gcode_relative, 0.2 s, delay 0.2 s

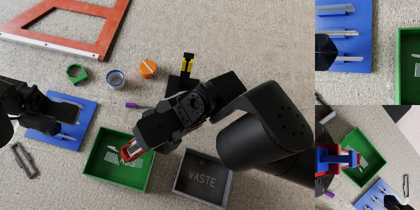R 323 50 188, -12 37 -92, 70 69 19, 52. L 312 364 42, 5 10 -99, -100 1 -4, 0. Camera 157 -5 761, 40 10 -91, 25 -97 0

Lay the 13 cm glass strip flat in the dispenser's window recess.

T1 G91 G1 X0.0 Y0.0 Z0.0 A0.0 B0.0 C0.0 S37.6
T2 G91 G1 X6.4 Y0.8 Z15.7
